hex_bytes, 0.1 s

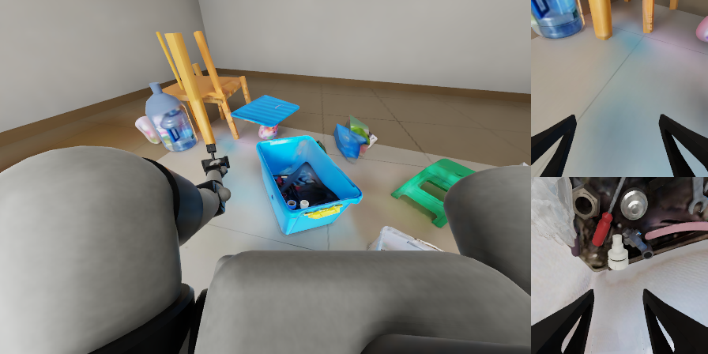R 627 633 108, 28 94 17, -47 -1 88, 52. L -283 545 657, -24 47 85, 96 0 27, 89. Base. Camera 751, -1 71 70, 100 1 0

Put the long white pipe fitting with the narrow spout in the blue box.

8097F482180080080068F80080080080080080001E800800800
